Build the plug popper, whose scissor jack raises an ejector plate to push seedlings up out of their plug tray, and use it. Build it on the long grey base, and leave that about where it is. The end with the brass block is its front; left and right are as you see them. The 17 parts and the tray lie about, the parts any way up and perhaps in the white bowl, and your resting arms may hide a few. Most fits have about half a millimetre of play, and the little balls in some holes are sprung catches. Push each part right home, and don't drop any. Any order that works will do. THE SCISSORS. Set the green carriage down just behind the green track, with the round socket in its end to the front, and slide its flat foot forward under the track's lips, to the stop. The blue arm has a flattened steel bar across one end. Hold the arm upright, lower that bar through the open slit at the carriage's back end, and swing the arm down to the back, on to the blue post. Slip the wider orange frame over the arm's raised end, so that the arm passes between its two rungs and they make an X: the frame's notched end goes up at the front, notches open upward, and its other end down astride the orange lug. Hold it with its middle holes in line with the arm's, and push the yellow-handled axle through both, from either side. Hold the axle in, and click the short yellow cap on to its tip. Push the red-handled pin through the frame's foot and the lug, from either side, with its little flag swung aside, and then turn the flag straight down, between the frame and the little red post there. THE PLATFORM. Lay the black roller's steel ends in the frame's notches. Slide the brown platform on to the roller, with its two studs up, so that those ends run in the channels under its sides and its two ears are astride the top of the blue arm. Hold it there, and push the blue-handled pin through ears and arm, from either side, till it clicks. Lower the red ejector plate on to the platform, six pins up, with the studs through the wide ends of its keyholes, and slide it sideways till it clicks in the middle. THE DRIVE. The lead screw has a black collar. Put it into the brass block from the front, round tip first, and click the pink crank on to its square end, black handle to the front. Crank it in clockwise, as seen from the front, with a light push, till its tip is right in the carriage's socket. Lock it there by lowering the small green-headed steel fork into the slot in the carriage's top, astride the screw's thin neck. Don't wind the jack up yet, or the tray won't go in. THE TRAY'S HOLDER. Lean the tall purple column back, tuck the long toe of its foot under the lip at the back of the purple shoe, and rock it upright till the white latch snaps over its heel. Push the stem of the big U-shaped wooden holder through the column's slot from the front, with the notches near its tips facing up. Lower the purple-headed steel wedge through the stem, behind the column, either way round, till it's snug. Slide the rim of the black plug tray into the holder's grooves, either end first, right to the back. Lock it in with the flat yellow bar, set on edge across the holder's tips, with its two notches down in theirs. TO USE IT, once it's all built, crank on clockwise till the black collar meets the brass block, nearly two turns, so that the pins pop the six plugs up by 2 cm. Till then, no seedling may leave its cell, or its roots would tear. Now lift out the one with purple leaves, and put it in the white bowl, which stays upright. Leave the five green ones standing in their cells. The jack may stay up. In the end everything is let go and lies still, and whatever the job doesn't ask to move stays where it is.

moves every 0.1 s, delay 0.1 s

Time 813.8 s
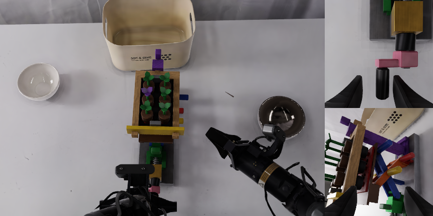C563 R529701336434529569548587510053 L486727304500594535600501499034

L504502500
L503501500
L502501500
hold
hold
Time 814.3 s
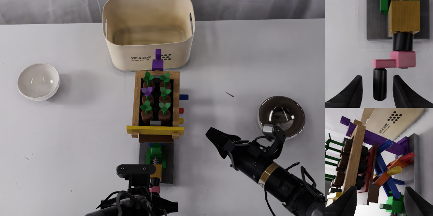C563 R529701336434529569548587510053 L487727304501594535600500498034

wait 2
L500481498
L500463495501501500500
L502444502504502499500
L502435509506502499500
L502433516508503499500
